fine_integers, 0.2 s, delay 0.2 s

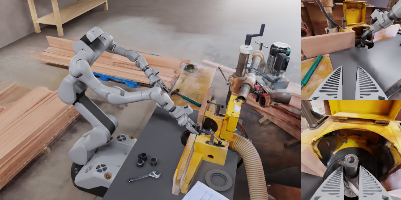R 774 -48 82, 69 15 -71, 21 -98 0, 45. L 449 256 141, 78 -38 -50, -43 -90 0, 41. Camera 955 -1459 1288, -29 77 -56, 94 35 0
77369,-4787,8186,-28085,-2987,-11666,4471,44899,25623,14095,24781,-5673,14341,4060

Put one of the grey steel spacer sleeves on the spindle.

77374,-4804,8155,-28084,-2965,-11667,6206,44915,25640,14105,24782,-5666,14344,4230
